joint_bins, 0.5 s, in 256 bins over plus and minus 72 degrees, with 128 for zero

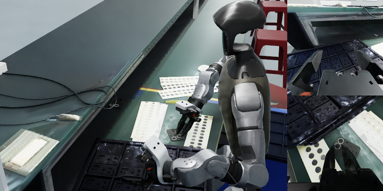R joints -4 -62 34 -50 54 44 -15, 169 -70 22, 44 51 -74, 76 -65 0, 16. L joints -1 42 42 -18 -27 45 -51, 295 280 152, 88 -36 -31, -37 -93 1, 82. Camera 176 995 764, 10 -87 -49, -99 -12 0

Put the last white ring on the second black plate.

128 129 129 129 127 127 128 41 128 128 128 128 128 128 128 255
